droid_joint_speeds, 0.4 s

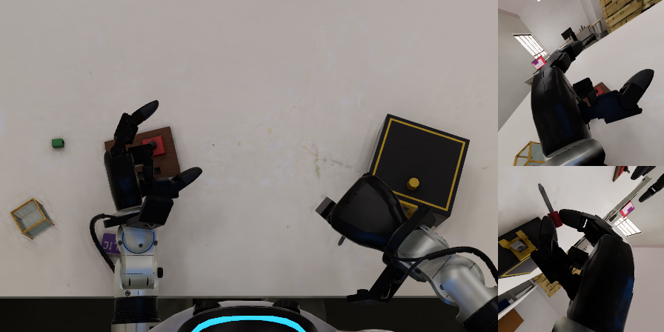R joints 28 -80 1 -40 -40 -11 3, 199 -158 75, 25 -8 -97, 48 88 5, 13, tips 6 77 128, 4 97 125, -40 44 61. L joints 11 -2 -1 -8 17 -10 14, 320 94 114, 58 -81 -1, -71 -50 -49, 94, tips -11 -29 130, -12 -142 133, -41 -42 56. Camera 0 -15 874, 34 0 -94, -2 -100 -1

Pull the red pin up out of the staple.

[-0.59, 0.30, 0.56, 0.20, 0.48, 0.03, 0.46, 1.00, 0.000, 0.000, 0.000, 0.000, 0.000, 0.000, 0.000, 0.000, 0.000, 0.00, 0.00, 0.00, 0.00, 0.00, 0.00, 0.00, 0.00, 0.000, 0.000, 0.000, 0.000, 0.000, 0.000, 0.000, 0.000, 0.000]
